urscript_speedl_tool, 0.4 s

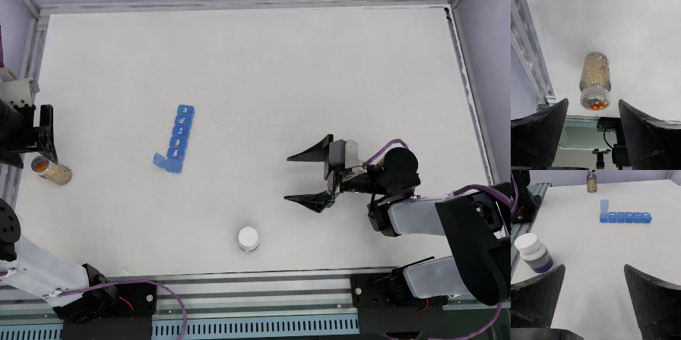R 77 691 200, -100 1 9, 9 1 100, 80. L -453 696 242, 0 100 0, 99 0 12, 68. Camera 795, 0 95 30, 100 0 0

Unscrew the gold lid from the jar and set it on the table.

speedl(in_tool([0.000, 0.000, 0.000, 0.00, 0.00, 0.00]), a=5) # right
rq_move(23) # right
speedl(in_tool([-0.002, -0.001, 0.001, 0.00, -0.01, 0.00]), a=5) # left
rq_move(59) # left
